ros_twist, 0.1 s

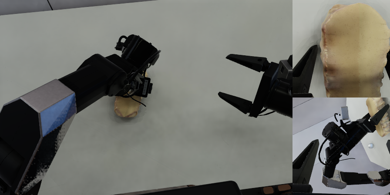R 277 -168 177, 62 73 -29, -44 1 -90, 97. L 357 36 20, 37 -12 -92, -33 -95 -1, 88. Camera 67 30 660, 36 -4 -93, -12 -99 0

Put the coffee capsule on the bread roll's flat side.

right_twist: {linear: {x: 0.000, y: 0.000, z: 0.000}, angular: {x: 0.00, y: 0.00, z: 0.00}}
right_gripper: {position: 0.097}
left_twist: {linear: {x: -0.006, y: 0.002, z: -0.006}, angular: {x: 0.00, y: 0.00, z: 0.00}}
left_gripper: {position: 0.090}
